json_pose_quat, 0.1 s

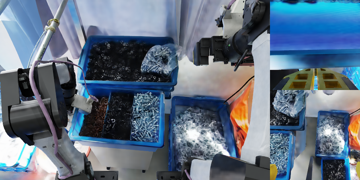R 272 -219 324, 48 -2 -88, 0 -100 2, 94. L 269 291 24, -4 30 -95, -100 4 5, 3. Camera -87 9 710, 55 0 -83, 0 -100 0
{"right": {"position": [0.272, -0.219, 0.324], "rotation": [0.010, 0.968, 0.004, 0.250], "gripper": 0.094}, "left": {"position": [0.269, 0.291, 0.024], "rotation": [0.092, -0.683, 0.714, 0.126], "gripper": 0.003}}

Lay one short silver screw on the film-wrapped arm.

{"left": {"position": [0.266, 0.289, -0.004], "rotation": [0.066, -0.679, 0.724, 0.107], "gripper": 0.000}}
